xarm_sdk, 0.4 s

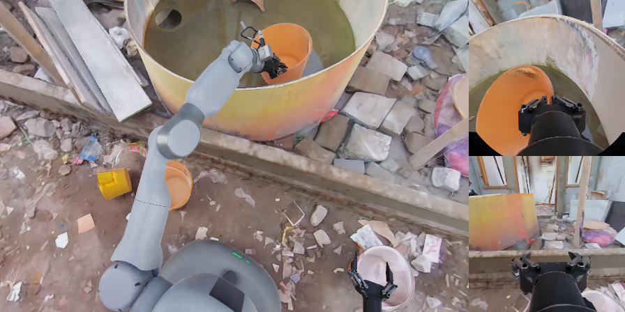R 419 -338 515, 93 25 -29, 26 -97 0, 97. L 882 243 569, 68 -36 -63, -65 -70 -30, 10. Camera 188 41 1411, 30 19 -94, 55 -84 0
right.set_servo_cartesian([418.9, -337.8, 515.5, 179.2, -73.4, 16.0])
right.set_gripper_position(850)
left.set_servo_cartesian([881.8, 243.4, 569.1, -154.4, -45.4, -61.9])
left.set_gripper_position(89)

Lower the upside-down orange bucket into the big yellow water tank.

left.set_servo_cartesian([884.7, 244.1, 574.0, -154.0, -45.9, -62.1])
left.set_gripper_position(0)
